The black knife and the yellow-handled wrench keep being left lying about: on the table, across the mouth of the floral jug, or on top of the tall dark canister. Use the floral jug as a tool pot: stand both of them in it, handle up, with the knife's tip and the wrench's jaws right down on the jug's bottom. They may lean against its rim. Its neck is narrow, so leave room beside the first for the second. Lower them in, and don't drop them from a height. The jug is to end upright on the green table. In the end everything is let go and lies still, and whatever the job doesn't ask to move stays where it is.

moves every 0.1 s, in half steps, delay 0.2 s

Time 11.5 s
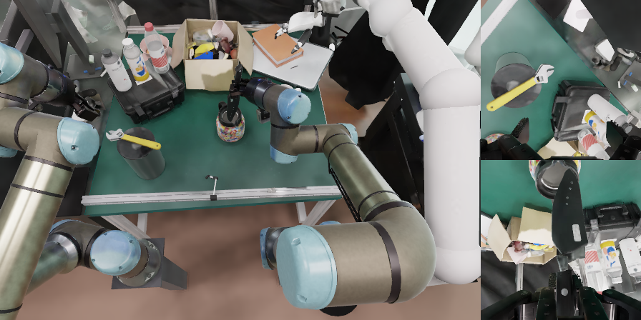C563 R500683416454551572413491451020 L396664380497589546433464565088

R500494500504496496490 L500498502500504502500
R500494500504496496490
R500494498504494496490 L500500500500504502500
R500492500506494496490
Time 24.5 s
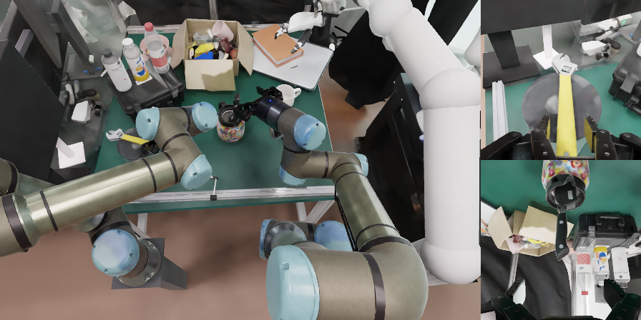C563 R506687405450544574418503443088 L425713378432571520529500596043

L490508503
L492506503
L496506502
L498506500
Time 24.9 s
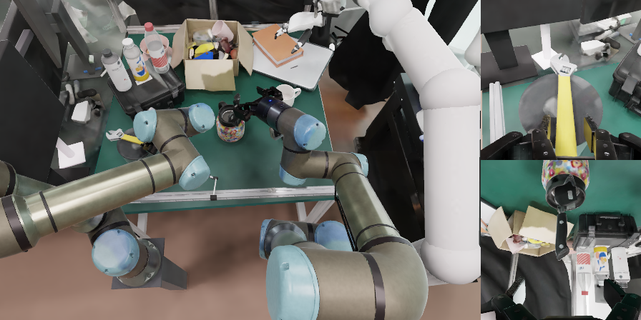C563 R506687405450544574418503443088 L423715379432571521530500596042

L500508500
L500508500
L500510500
L500508500
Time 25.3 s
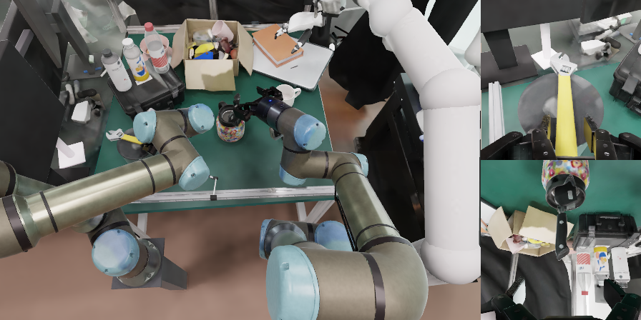C563 R506687405450544574418503443088 L423716379432571521530500596042

L500506500
L500504500
L498506500
L500506500
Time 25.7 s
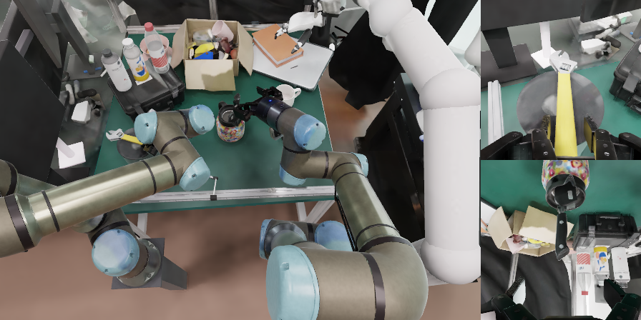C563 R506687405450544574418503443088 L423717379432571521530500596042

L500506500
L500506500
L498506500
L498506500
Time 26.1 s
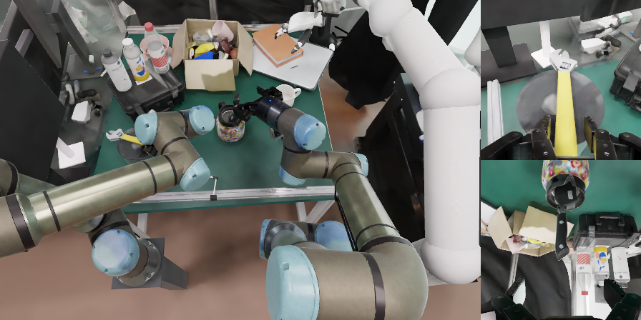C563 R506687405450544574418503443088 L423718379432571521530500596042

L500506500
L500506500
L500506500
L498506498
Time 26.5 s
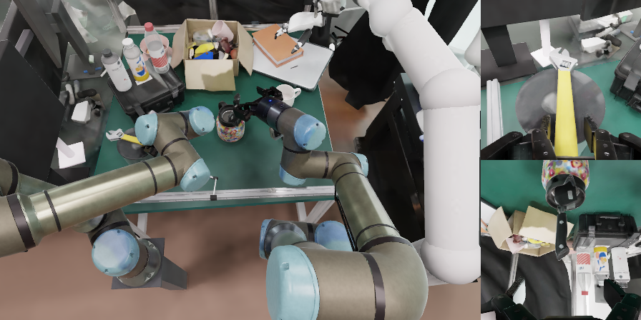C563 R506687405450544574418503443088 L423718379432571521530500596042

L498506498
L500504500
hold
hold
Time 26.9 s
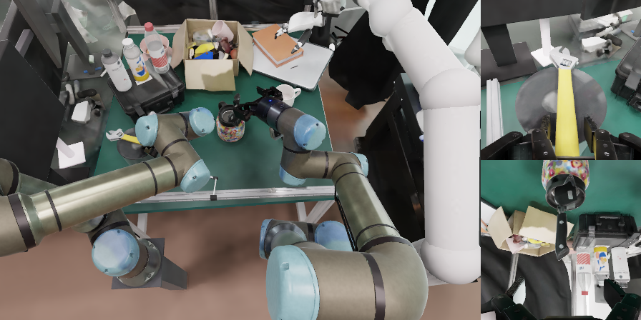C563 R506687405450544574418503443088 L423719379432571521530500596042

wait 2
L500502500502500498460
L500502500502498498460
L500502500500498498460
L500500500500500500500
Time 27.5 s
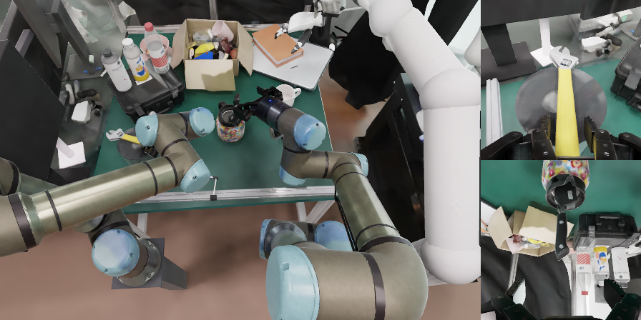C563 R506687405450544574418503443088 L423719379433571521530500596036

L500500500500500500506
L498502500500500500506
L500496498500500500506
hold
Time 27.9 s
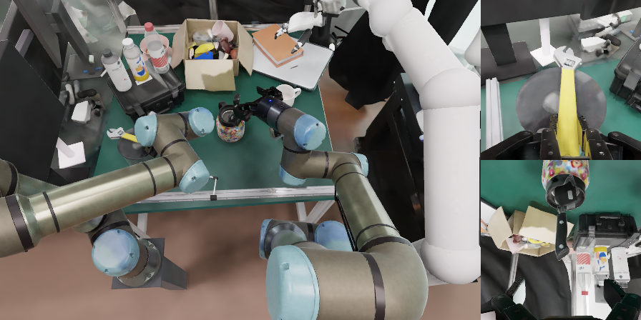C563 R506687405450544574418503443088 L423719379433571521530499595026

hold
hold
L500486500500500500469
L500472500500500500469
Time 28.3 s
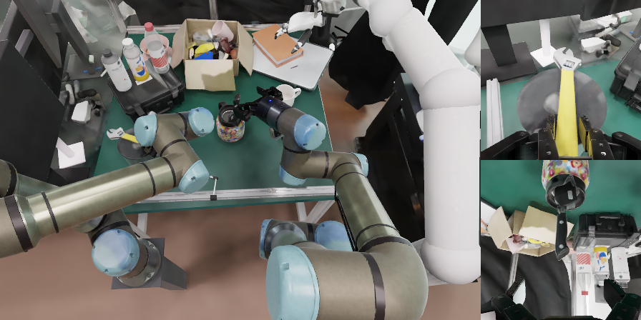C563 R506687405450544574418503443088 L423718379433571522530499595031

L500436500500500500469
L500412500500500500476
L500392500500500500476
L500394500500500500476
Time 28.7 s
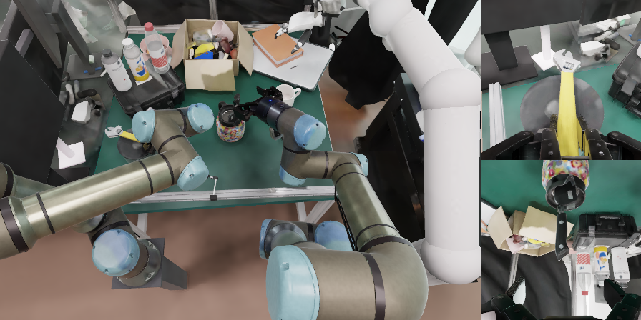C563 R506687405450544574418503443088 L423711379433571521530499595024

L500394500
L500394500
L500432500
L500470500
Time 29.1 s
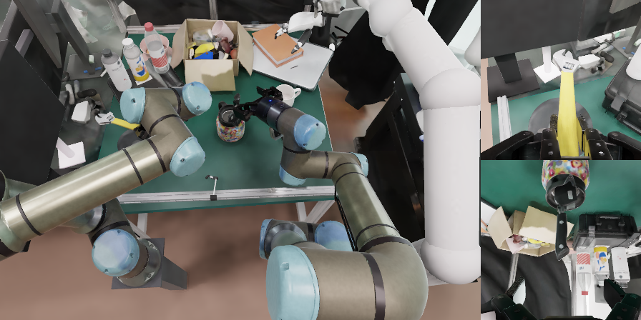C563 R506687405450544574418503443088 L423692379433571521530499595024

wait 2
L502500498498500500490
L508500499492500499490
L518500497482500497490
L530498496472500494490
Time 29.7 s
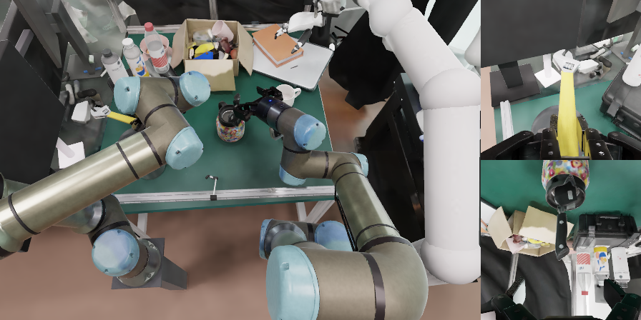C563 R506687405450544574418503443088 L424686379433571521530500595024

L542498497463500489490
L554498500457500487490
L566500505451500483490
L578500509448502476490
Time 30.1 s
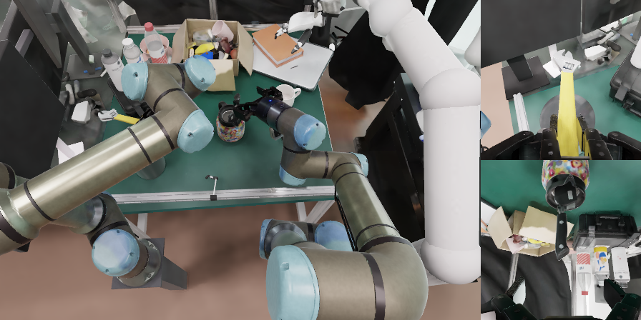C563 R506687405450544574418503443088 L430685378436577508530516594024

L587502518446504470490
L596504529446504462490
L601506541447506456490
L605506553449506450490
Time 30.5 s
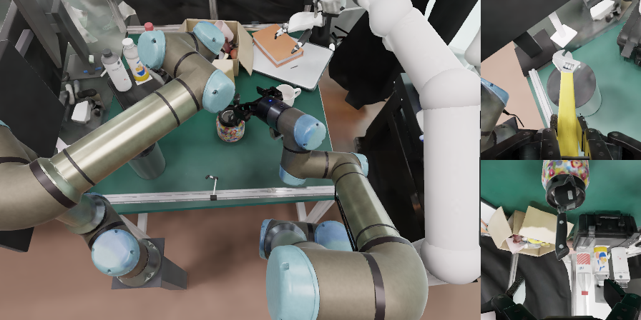C563 R506687405450544574418503443088 L444685380449584482536540584024

L606508565454508447490
L605510575460506443490
L598510585466506440490
L590510592472506438490
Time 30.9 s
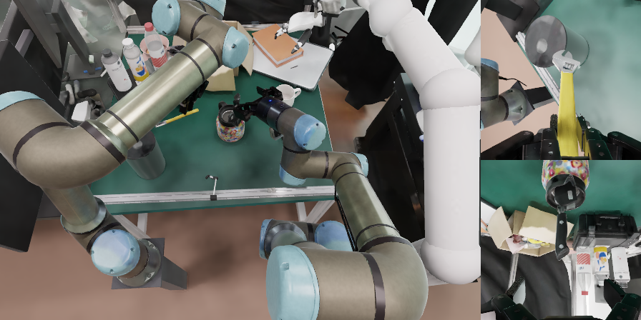C563 R506687405450544574418503443088 L463687390475587457554550568024

L579510598478506436490
L569510601484504439490
L557510598490502443490
L546510591495502450490
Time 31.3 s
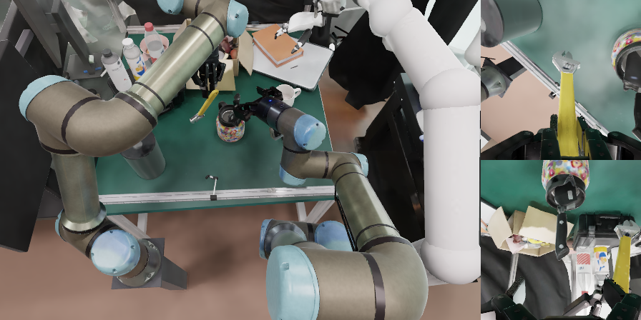C563 R506687405450544574418503443088 L479688407506582443573535558024

L537508581499500456490
L525508568500500464490
L516506551500500474490
L510504533501500484490
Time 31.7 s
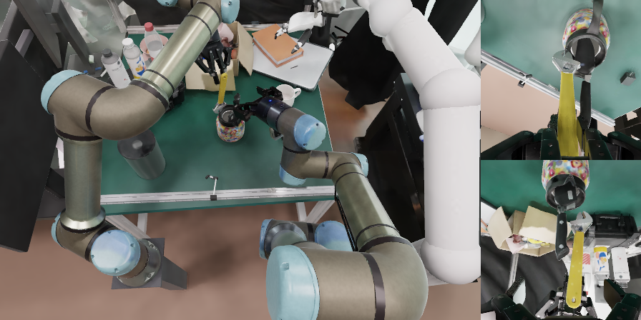C563 R506687405450544574418503443088 L487690423530574440582512557024

L505502514500500494490
L502500504
hold
hold
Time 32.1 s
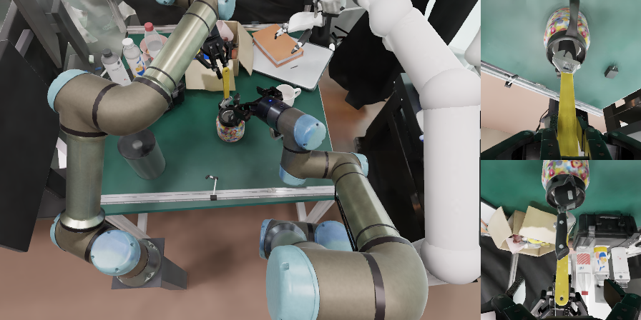C563 R506687405450544574418503443088 L489690428537571441582505557024

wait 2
L504504494
L509506489
L511506481502500500490
L511502481
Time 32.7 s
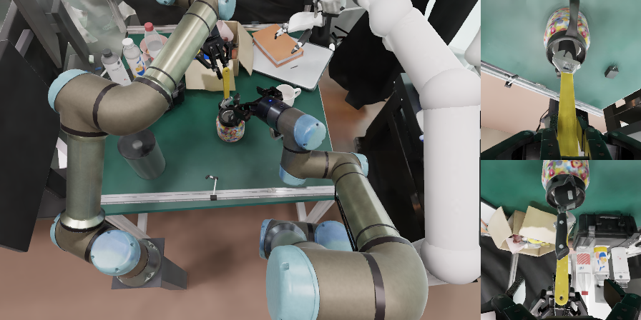C563 R506687405450544574418503443088 L489691428537571440582505556024

L511502481
L513504483502498500490
L511502483
L507508488
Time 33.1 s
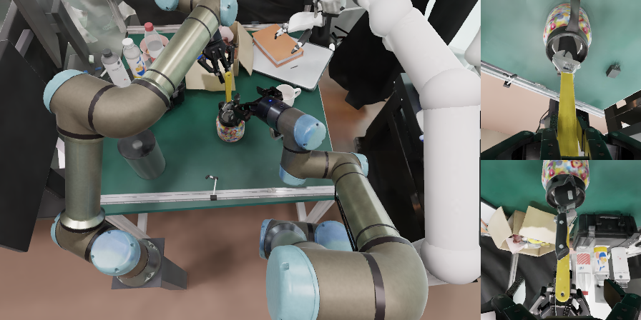C563 R506687405450544574418503443088 L491692425536572441582504556024

L502514496
L502514500
L502514500
L502516498
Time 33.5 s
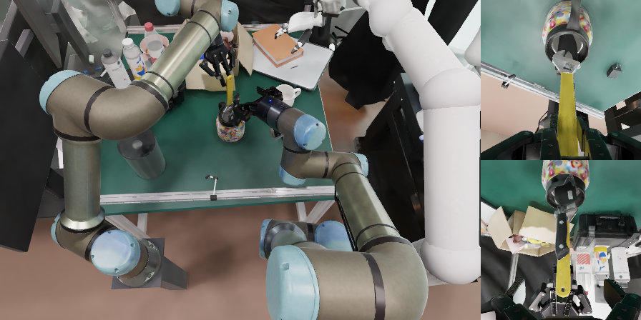C563 R506687405450544574418503443088 L492694423537573442582504557024

L502520498
L502520498
L502518500
L500518500
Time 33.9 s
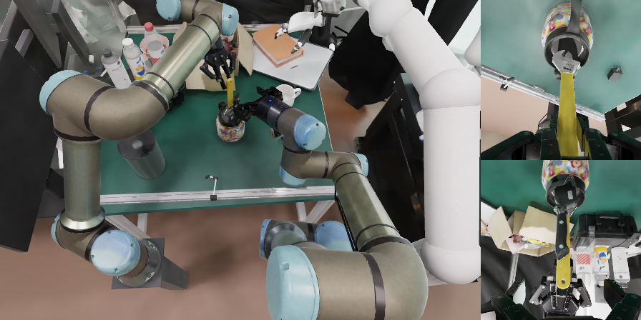C563 R506687405450544574418503443088 L492698423537573442582504557024

L500518500
L500522498
L502522498
L502522500
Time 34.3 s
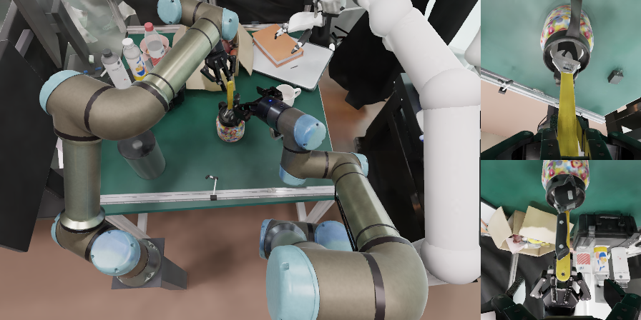C563 R506687405450544574418503443088 L492701423537573442582504557024

L502520500
L500522500
L500522498
L502522500
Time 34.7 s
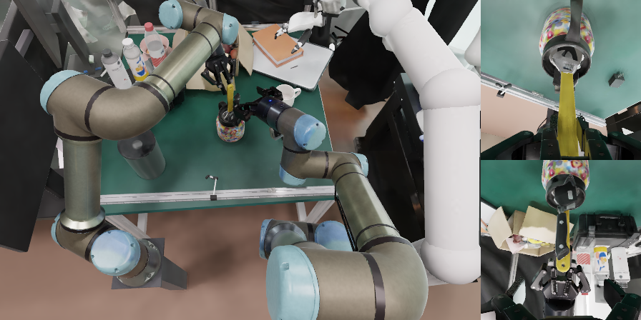C563 R506687405450544574418503443088 L492705423537573442582504557024

L502522500
L502522500
L500522498
L500522498
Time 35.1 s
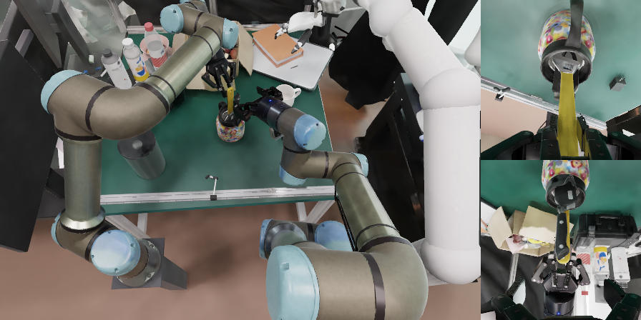C563 R506687405450544574418503443088 L492709423537573442582504557024

L500522500
L502524500
L502522500
L500522500
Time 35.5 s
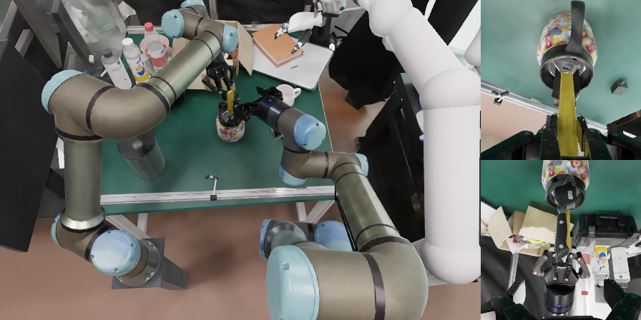C563 R506687405450544574418503443088 L492713423537573442582504557024

L500522500
L500522502
L498522502
L498522504
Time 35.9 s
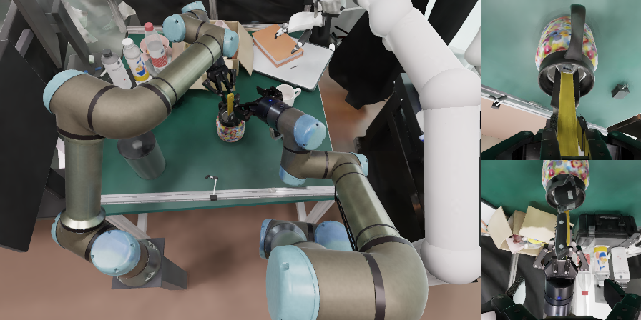C563 R506687405450544574418503443088 L492717423537573442582504557024

L496524504
L498514504
L498514502498500498490
L498516502
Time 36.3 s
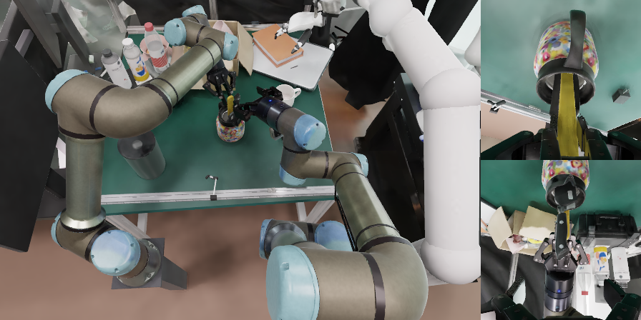C563 R506687405450544574418503443088 L492721424537573442582504557024

L498522504
L498514504
L498516502
L498516502
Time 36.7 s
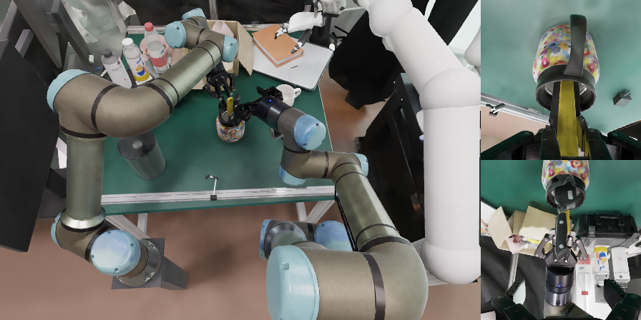C563 R506687405450544574418503443088 L491723424537572441582504557024

L498522502
L498514502
L498514500
L500514500
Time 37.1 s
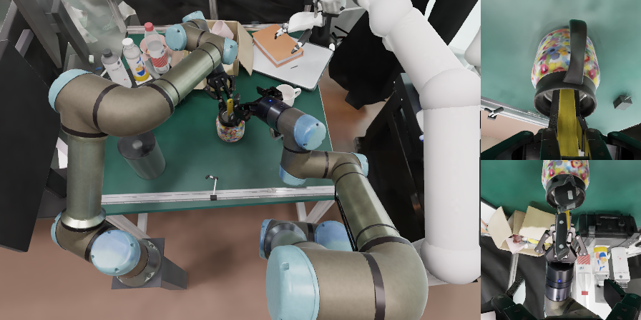C563 R506687405450544574418503443088 L491726425537572441582504557024

L500518500
L500516500
L498510500
L498508500
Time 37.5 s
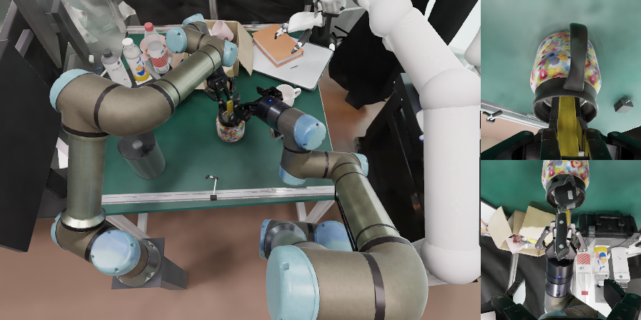C563 R506687405450544574418503443088 L491729425537572441582504557024

L500508500
L500510500
L500510500
L500510500
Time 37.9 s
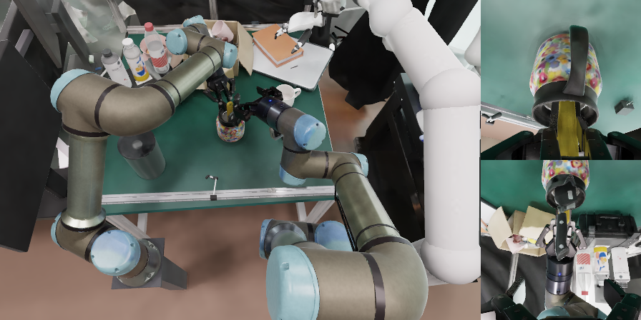C563 R506687405450544574418503443088 L491730425537572441582504557024

L500510500
L500508500
L500508498
L500500500
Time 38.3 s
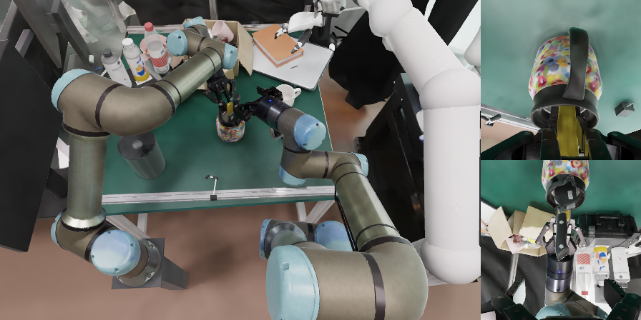C563 R506687405450544574418503443088 L491731425537572442582503557024

hold
hold
hold
hold
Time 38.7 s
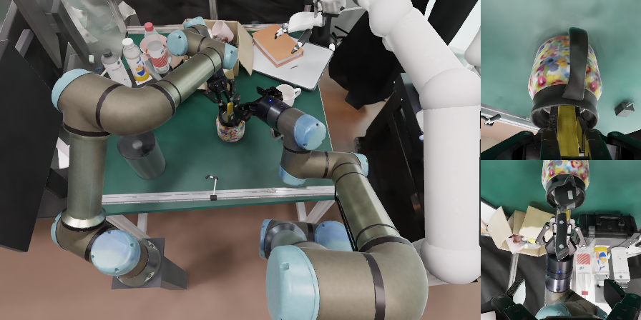C563 R506687405450544574418503443088 L491731425537572441582504557024

L500500500500500500514
L500500500500500500513
L500500500500500500513
L500500500500500500508
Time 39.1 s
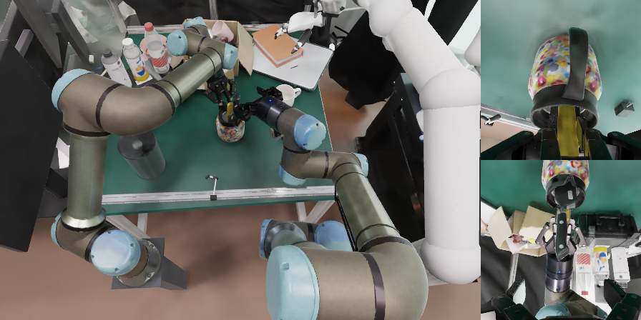C563 R506687405450544574418503443088 L491731425537572441582504557027

hold
hold
hold
hold
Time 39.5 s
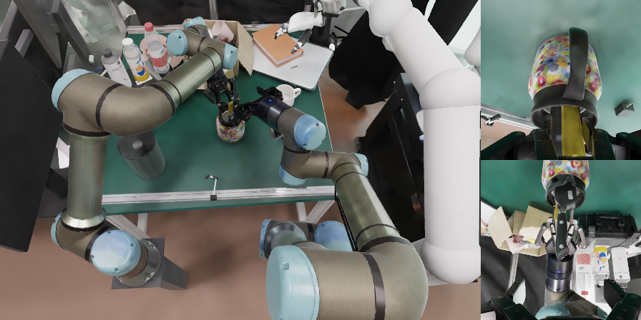C563 R506687405450544574418503443088 L491731425537572441582504557038

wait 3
L493486510
L487472521
L475446536
L471430544
L466412550502500500540
L466408552500500500540
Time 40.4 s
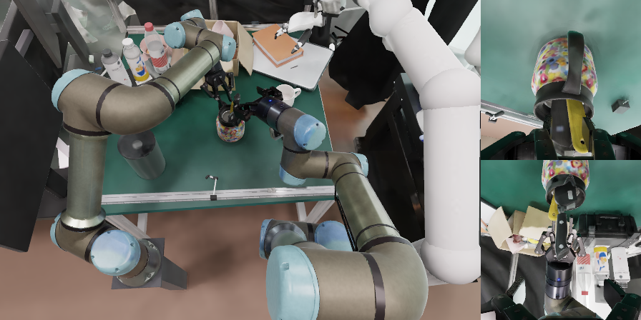C563 R506687405450544574418503443088 L489725429537572441582504557038

L469404546500500500540
L473406540500500500537
L484440523500500500524
L493476512500500500510
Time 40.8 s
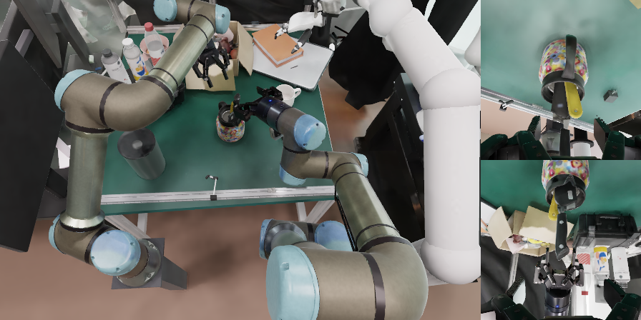C563 R506687405450544574418503443088 L483708438537572442582504557070

hold
hold
hold
hold
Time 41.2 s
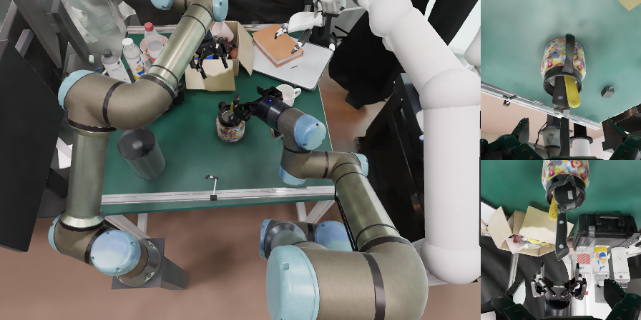C563 R506687405450544574418503443088 L482703440537572442582504557087

hold
hold
hold
hold
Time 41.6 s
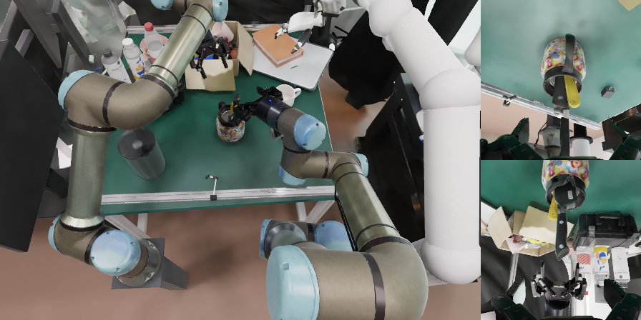C563 R506687405450544574418503443088 L482703440537572442582504557087

hold
hold
hold
hold
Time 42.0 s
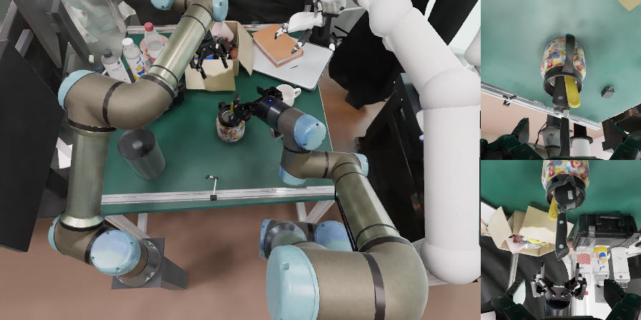C563 R506687405450544574418503443088 L482703440537572442582504557087

hold
hold
hold
hold
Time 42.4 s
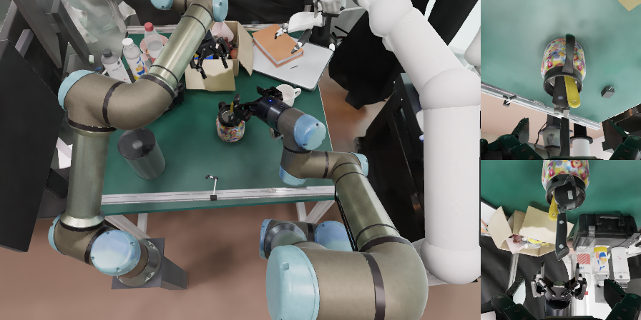C563 R506687405450544574418503443088 L482703440537572442582504557087

done
